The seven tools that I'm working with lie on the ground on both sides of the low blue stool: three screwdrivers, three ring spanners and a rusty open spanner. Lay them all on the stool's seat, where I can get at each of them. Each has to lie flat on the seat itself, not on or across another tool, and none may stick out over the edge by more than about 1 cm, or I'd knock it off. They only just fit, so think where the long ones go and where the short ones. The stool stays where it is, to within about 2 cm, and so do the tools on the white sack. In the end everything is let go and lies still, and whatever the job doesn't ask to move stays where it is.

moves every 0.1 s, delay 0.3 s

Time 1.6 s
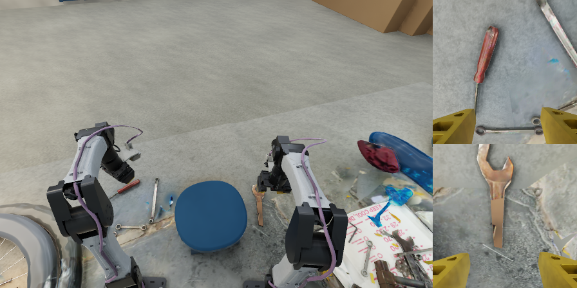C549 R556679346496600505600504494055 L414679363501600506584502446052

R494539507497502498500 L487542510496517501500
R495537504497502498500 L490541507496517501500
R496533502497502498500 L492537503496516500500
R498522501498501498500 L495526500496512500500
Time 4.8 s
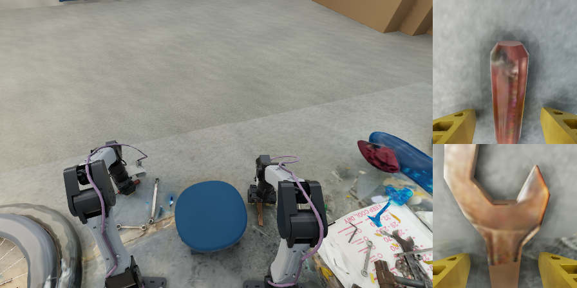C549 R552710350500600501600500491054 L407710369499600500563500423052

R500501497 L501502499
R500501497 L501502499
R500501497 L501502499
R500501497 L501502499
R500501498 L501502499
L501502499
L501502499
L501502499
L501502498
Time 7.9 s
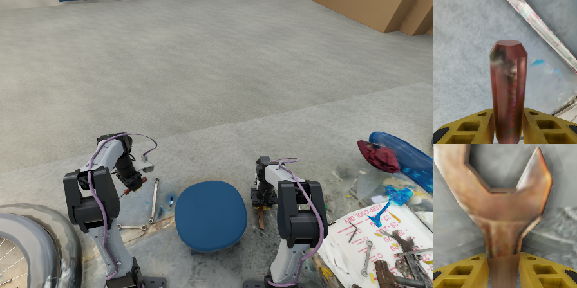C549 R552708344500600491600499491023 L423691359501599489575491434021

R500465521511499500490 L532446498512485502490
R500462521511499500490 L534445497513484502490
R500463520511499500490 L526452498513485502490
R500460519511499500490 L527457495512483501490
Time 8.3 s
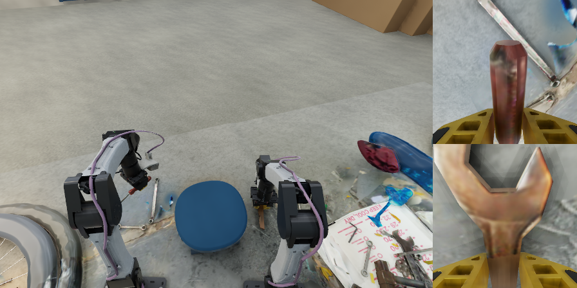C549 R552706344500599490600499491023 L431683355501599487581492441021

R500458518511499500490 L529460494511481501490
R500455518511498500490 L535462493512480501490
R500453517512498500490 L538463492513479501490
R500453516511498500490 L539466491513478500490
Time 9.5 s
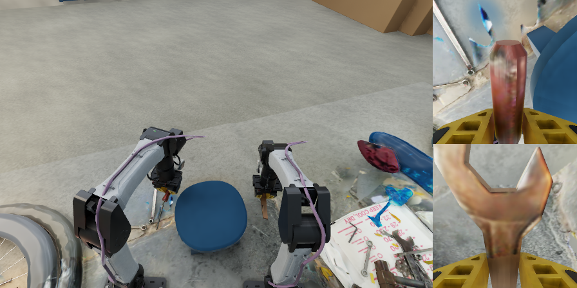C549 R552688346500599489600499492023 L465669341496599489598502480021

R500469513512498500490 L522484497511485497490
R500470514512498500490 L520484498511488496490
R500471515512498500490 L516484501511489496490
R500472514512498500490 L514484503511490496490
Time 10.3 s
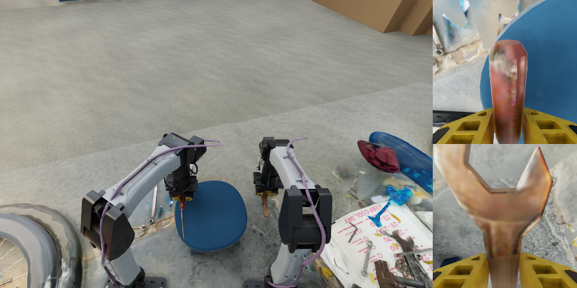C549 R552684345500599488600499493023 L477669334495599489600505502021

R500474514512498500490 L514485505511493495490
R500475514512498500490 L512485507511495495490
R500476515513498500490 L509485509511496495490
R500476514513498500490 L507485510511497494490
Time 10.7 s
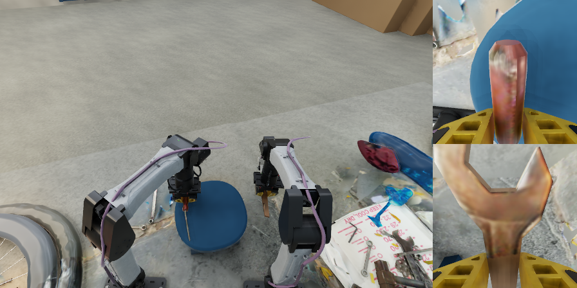C549 R552683345500599488600499493023 L480669333494599489599506508021

R500476515513498500490 L507485511511498494490
R500479514511498500490 L507485511511498494490
R500486511508499500490 L507485510511498494490
R500496506504499500490 L506485510510499495490
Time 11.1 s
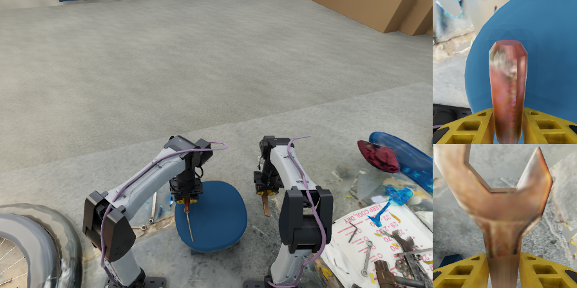C549 R552681346500600490600499493023 L480669332494599489599507510021

R500502502 L504486507508499496490
R500503501 L502490506506500498490
R500503500 L501496504
R500503499
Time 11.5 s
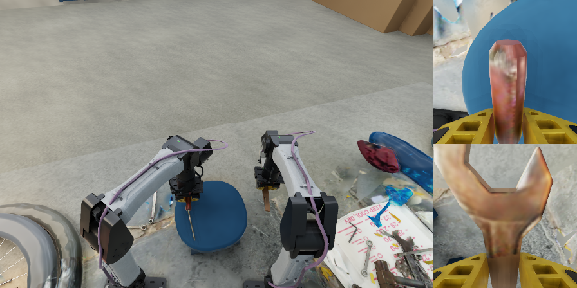C549 R552676349500600499600500495023 L481667334498600495599503511021

R500502499
R500502498
R500502498
R500502498
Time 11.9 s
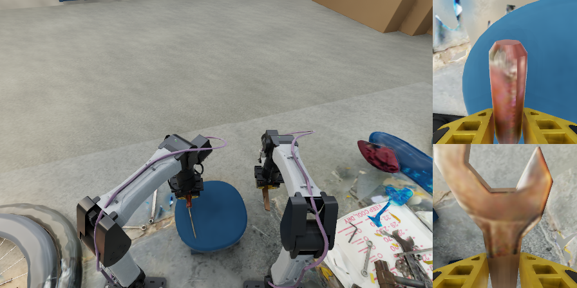C549 R552676350500600500600500495023 L482665335499600499599501512021

R500502499
hold
hold
hold
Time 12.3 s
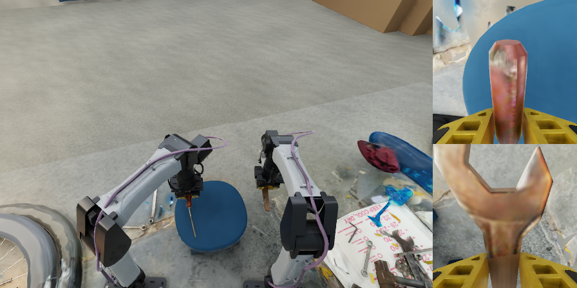C549 R552677349500600500600500495023 L482665335499600499599501512021

hold
L499509499
L499515499
L499520498
L499519498
L500514499
L500510499
L500509498
L499509498
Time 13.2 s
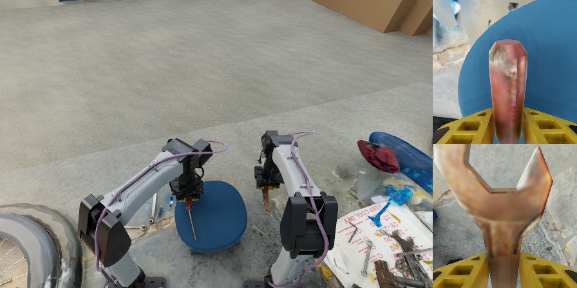C549 R552677349500600500600500495023 L482670335498600498599502512021

L498509497
L498505497
L498502497
L499499498
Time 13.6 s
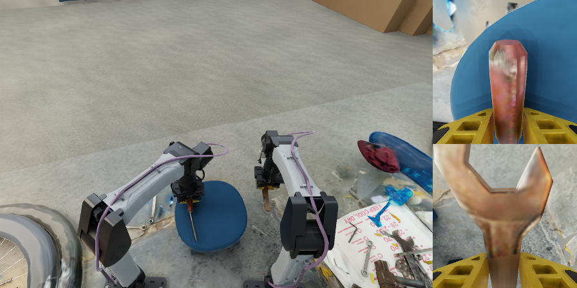C549 R552677349500600500600500495023 L482673335498600498599502511021

L498499497
L498499497
L497499496
L498500497
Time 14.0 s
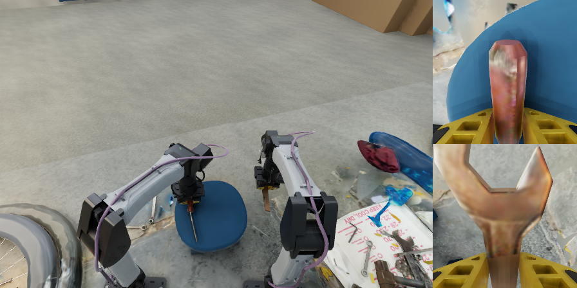C549 R552677349500600500600500495023 L482674335498600498599502511021

L498500498
hold
hold
hold
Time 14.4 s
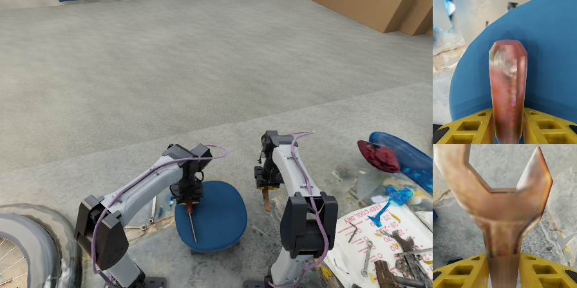C549 R552677349500600500600500495023 L482674334499600499599501511021

L500501500499500500514
L500501500499500500507
L500500500499500500506
hold
hold
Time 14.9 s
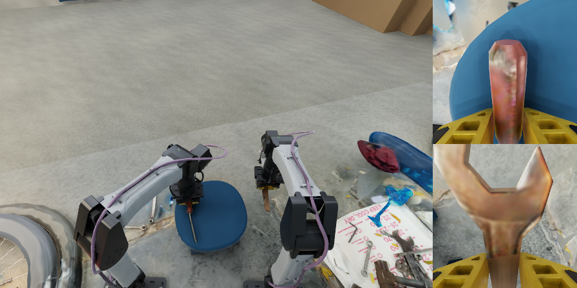C549 R552677349500600499600500495023 L482674334499600499599501511026

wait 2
R498497499 L501492499
R496494498 L501483499
R492489496 L494471499500497500500
R488484495 L486465498499493500500
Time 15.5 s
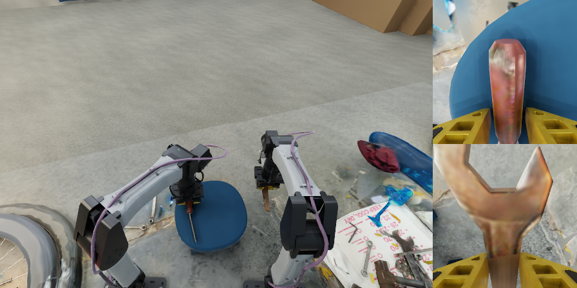C549 R552677349500600499600500495023 L481674334499600499599501511028

R482477493 L471478493498486501500
R479471492 L459491490497480501500
R477470490503500500490 L453503487497476501505
R477470488 L454508487498474501505
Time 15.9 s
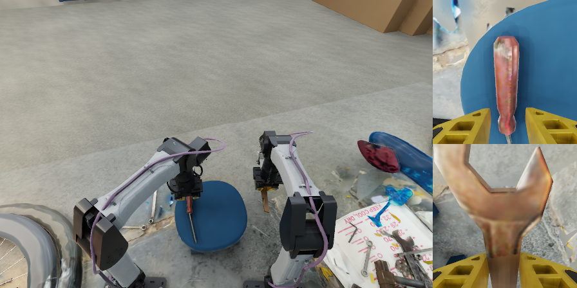C549 R550676348500600497600500496023 L481666335501600501599499514028

R478470487503501501490 L458512490499474500505
R479471488503501501490 L461515494500474500500
R479474488504501501490 L463519497501474500500
R478476487504501501490 L465521498501474499500
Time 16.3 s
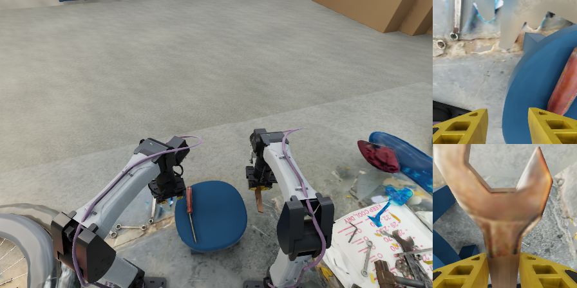C549 R542671345500600496600500498023 L464666331499600498592502540033

R477477486504501501490 L466524499502474499505
R477478487504502501490 L467526500503474499505
R477479488505502501490 L469527501503475500500
R477481488505502501490 L469528501503475500500
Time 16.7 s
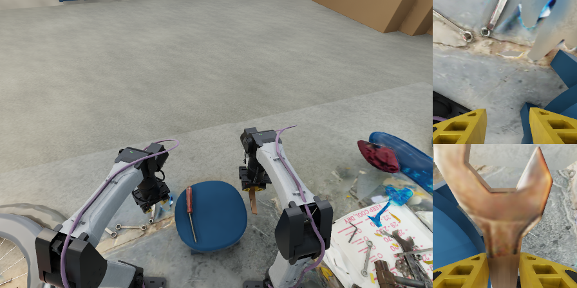C549 R536668342501600496600499499023 L452672329499600496579503561035

R477481487505502502490 L469528502503475500500
R478482487504502502490 L468529502504474500500
R478483488504502502490 L468528503504475500500
R477485488504502502490 L468528503504475500500
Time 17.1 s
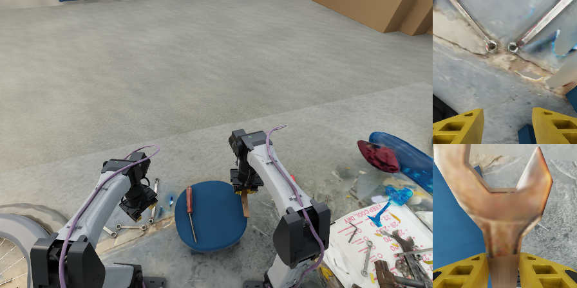C549 R528666338501600496600499500023 L439682326500600495557504582039

R477488488504502502490 L469529503504475501500
R478491489504502502490 L470531503504475501500
R486491492504503502490 L480523504503483501500
R490495494504503502490 L485525505502482501500
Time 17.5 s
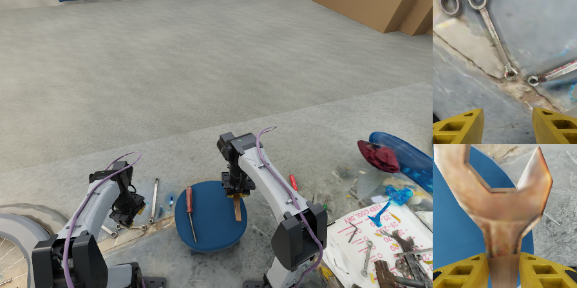C549 R522665335502600496600499501023 L430690325501600496536504593039

R494499496503503502490 L488526505502482501500
R495500497503502502490 L491524502501483500500
R496503498504501502490 L493522502501488500500
R496506499504501502490 L496520504501493500500
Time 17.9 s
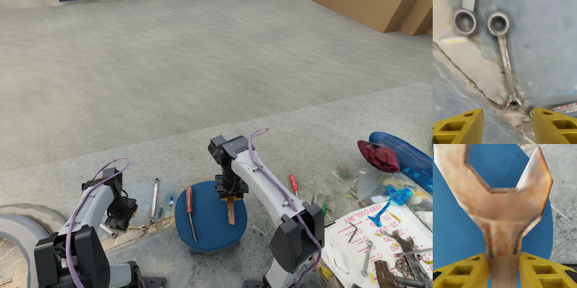C549 R517666332502600496600498500023 L424697325501600498517502598039

R497507499504500502490 L498520503501496500500
R496504501505500503490 L499519501
R496501502505500503490 L499516501
R496500502506500503490 L499514501
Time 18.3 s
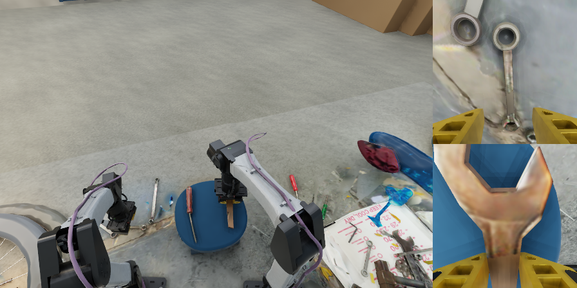C549 R517670331502600495600498499023 L422703325501600498507501600039

R496499501505500503490 L499514500
R497500501505500503490 L499514499
R497500501504500502490 L499513499
R497499501504500502490 L499510499
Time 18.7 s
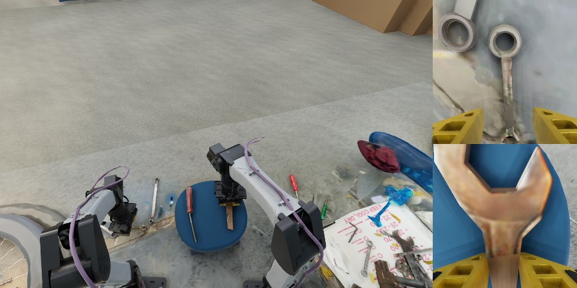C549 R517674331502600495600498499023 L422707325501600500507500600039

R497499501503500501490 L500507499
R497499501 L500506498
R497499501 L500506497
R497499501 L500506496
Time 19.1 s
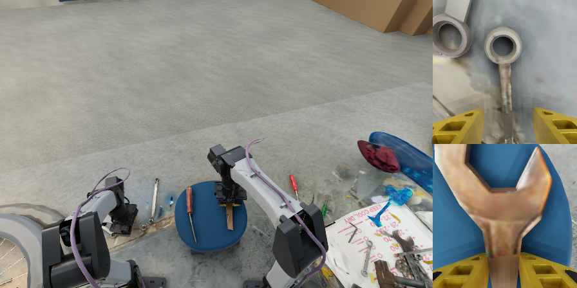C549 R517674331501600497600499499023 L422709325500600500506500600039

R497499501 L500506496
R497499501 L501505497
R497499501 L500502499
R497499501
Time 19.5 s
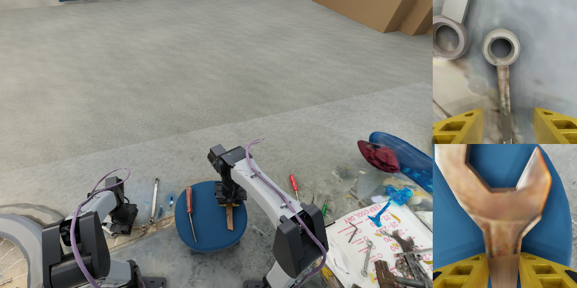C549 R517674331501600498600499499023 L421710325501600500506500600039

R498499500
hold
hold
hold
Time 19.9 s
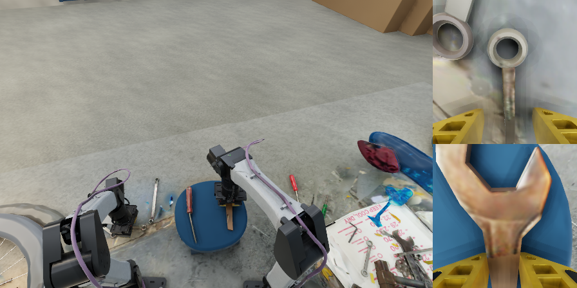C549 R517674331502600499600498499023 L422710325501600499505501600039

hold
R499499500500501501514 L500500500500500500461
R499499500500500501507 L500500500500500500461
R499499500500500501506 L500500500500500500485
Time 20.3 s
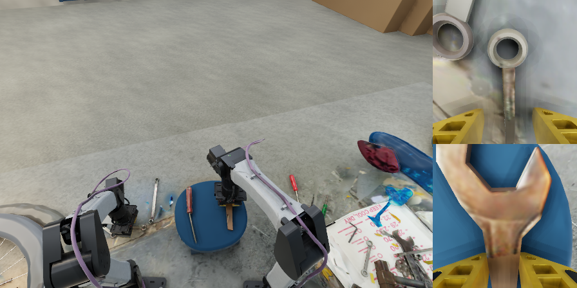C549 R516674331502600499600498499023 L421710325501600499505501600039

R502499498 L500500499499500500494
R503499499 L500500500499500500494
R503499499 L500500500499500500494
R503499499
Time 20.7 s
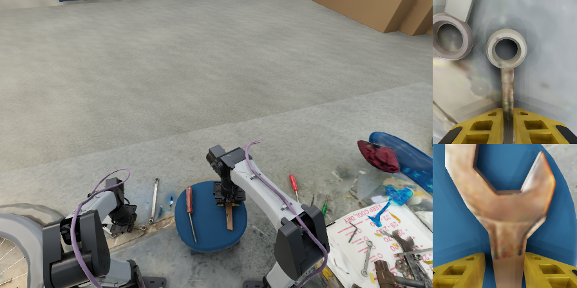C549 R515674332500600500600500498030 L421710325501600499505501600007

R503490499 L500495500
R502481499 L500491500
R509468500 L500482500
R515460501500501499500 L500475501
R529473500498503499500 L504466501501504501494
R542488498497504498500 L509460499502508501493
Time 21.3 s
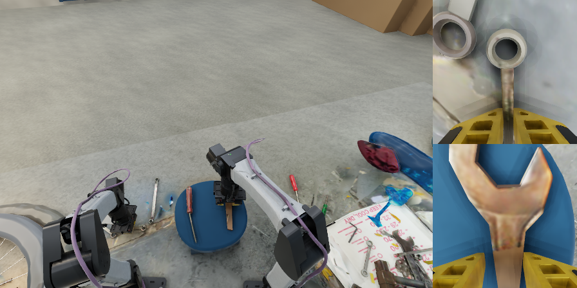C549 R515671332499600500600501498030 L422710324502600498505502600007

R549502497496504497505 L516459496501513501493
R548507497497503498505 L522461493500516500493
R545511499497502498506 L524463491499519500493
R544512502498502499500 L524464490498519500493
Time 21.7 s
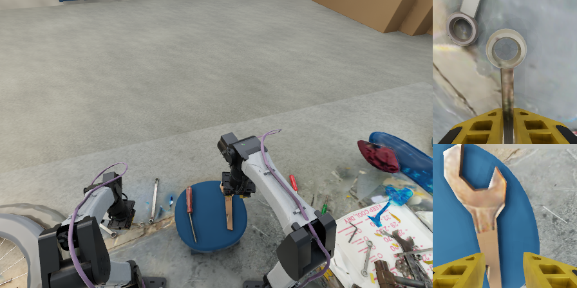C549 R524662334498600502600502493031 L422701326501600499507501600007

R543514504500502499500 L524463491499519500493
R542515506501502499500 L524463491499519500493
R541516506501501499505 L524463491500519500493
R541516508501501499505 L524463490500519500493
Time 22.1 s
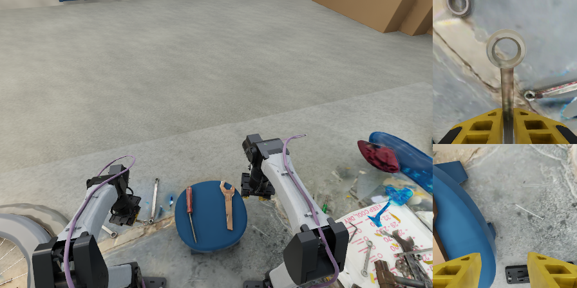C549 R539665333499600498599501485037 L430691325501600499524501597007

R542518508501501499506 L524464490500519500493
R542519507501502499500 L525464490500519500493
R542521507501502499500 L526467489500519500493
R542522508500502499500 L526470489500519500493
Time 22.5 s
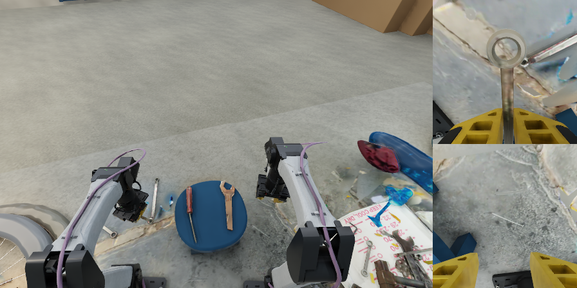C549 R554670334499600499597501477042 L439679325501600499543501590007

R543523508500501499500 L524475489500519500493
R543525509499502499500 L522479490500519500493
R543526507498502500500 L521483491500519500493
R543525507499502500500 L521485493500519500493
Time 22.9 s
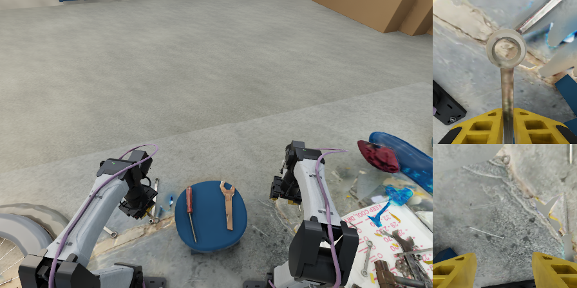C549 R568675335499600501596501471044 L448670323501600500560500580007

R544525507499502500500 L521486494501519500493
R544524507499502499500 L522487495501519500493
R544524508499502499500 L523488495502519500493
R545523509500502499500 L523489495502519500493
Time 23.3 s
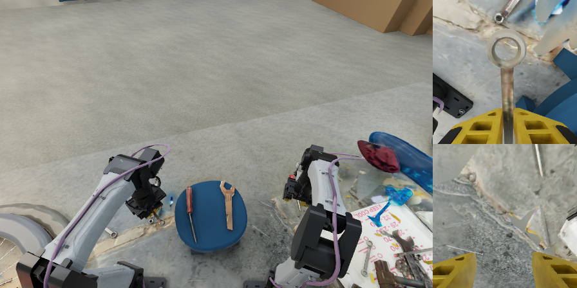C549 R579680336499600500594501466044 L454666322501600499572500570007

R547520510501503499500 L523491495502519499493
R548520510501503498500 L522491496502519499493
R547520509500503499500 L523492496502519500493
R546521509500503499500 L524493497501519500493
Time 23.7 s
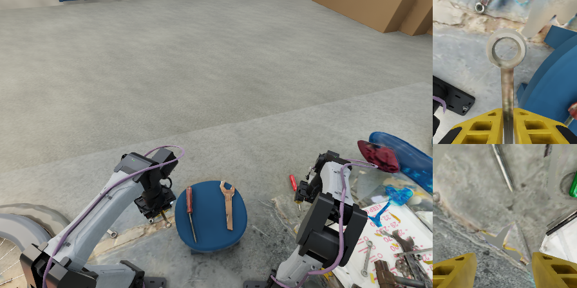C549 R592688337498600499592501460044 L462664321501600500583499555007

R546523508500503499500 L525496497501518500493
R544525506500504499500 L524499497500517501493
R531520505 L516498497500512500493
R524523504499502499500 L512502499501508500493
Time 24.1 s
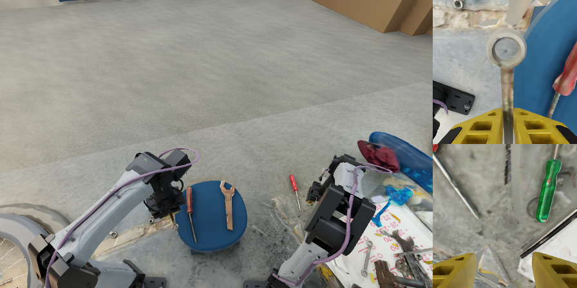C549 R606693339499600500589501455044 L469663319501600500592500540007

R520524504499502499500 L509504500501504500493
R518523504 L509505500501503499493
R514525503 L507511501
R511523502 L504515501
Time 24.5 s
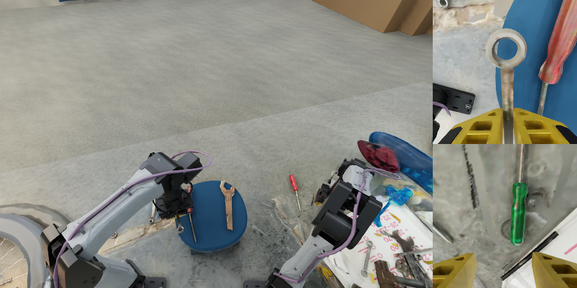C549 R615698340499600500587501450044 L474664318499600498595502530007

R508523501 L503516501
R505524498 L504513501502501498493
R503525496497500502500 L505509502503501498493
R502524496497500502500 L504507502503501498493
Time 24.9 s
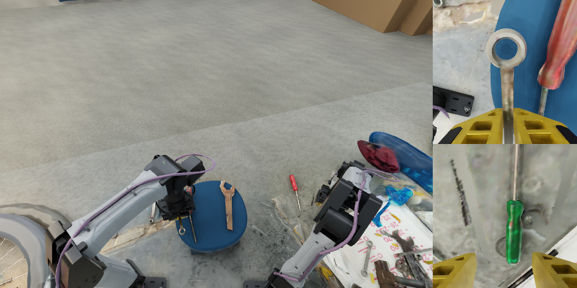C549 R618703342500600502586501450044 L475669318497600496596504529007

R502524496 L504507501503501498493
R502523495 L503507501503502498493
R502522495 L503506501503502498493
R502519495 L503502501503502498493
